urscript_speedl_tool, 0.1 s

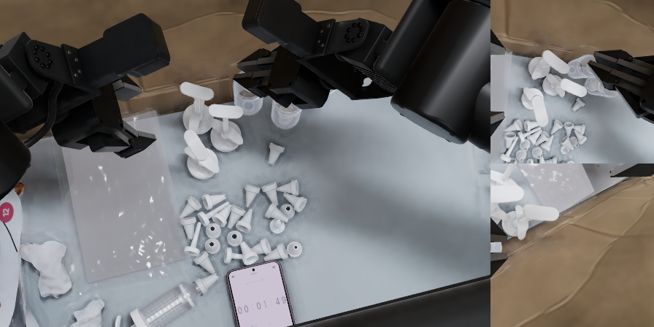R 6 784 299, -64 74 20, 30 0 95, 10. L -127 728 226, 40 91 13, 31 0 -95, 54. Camera 921, 0 97 23, 100 0 0

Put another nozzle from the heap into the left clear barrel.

speedl(in_tool([-0.024, -0.001, 0.020, 0.00, 0.00, 0.00]), a=5) # right
rq_move(245) # right
speedl(in_tool([0.000, 0.000, 0.000, 0.00, 0.00, 0.00]), a=5) # left
rq_move(125) # left
